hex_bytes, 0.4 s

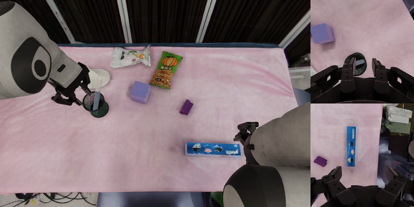R 214 529 58, 0 100 0, 1 0 -100, 85. L -246 594 261, 15 98 -10, -53 0 -85, 34. Camera 845, -1 93 37, 100 1 0

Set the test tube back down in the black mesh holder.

8008008008008008000007AE77080389E8074766FB
